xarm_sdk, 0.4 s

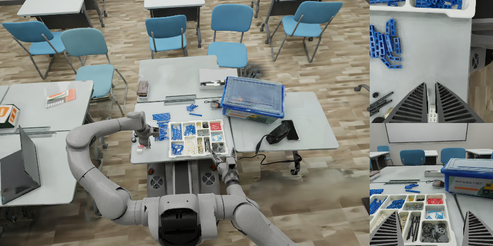R 362 -249 158, 93 2 -37, 2 -100 -3, 119. L 467 203 51, -1 0 -100, -100 -2 1, 15. Camera -129 -33 1271, 53 -1 -85, -5 -100 -3
right.set_servo_cartesian([362.5, -248.5, 158.2, -176.0, -68.4, -2.8])
right.set_gripper_position(842)
left.set_servo_cartesian([466.7, 203.3, 50.5, 179.2, -0.2, -88.8])
left.set_gripper_position(105)

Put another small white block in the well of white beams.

left.set_servo_cartesian([471.7, 224.3, 49.4, 179.6, 0.1, -87.2])
left.set_gripper_position(114)
